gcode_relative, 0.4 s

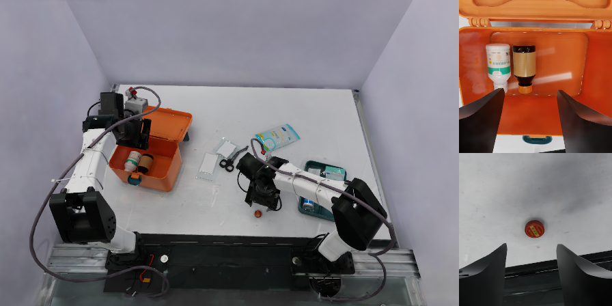R 176 -104 57, 16 -5 -99, -27 -96 0, 50. L 347 318 178, 52 -10 -85, -19 -98 0, 56. Camera -165 0 978, 51 1 -86, 2 -100 0

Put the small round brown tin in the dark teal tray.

T1 G91 G1 X-1.7 Y1.6 Z-15.2 A-0.2 B0.1 C0.1 S50.4
T2 G91 G1 X0.0 Y0.0 Z0.0 A0.0 B0.0 C0.0 S55.8
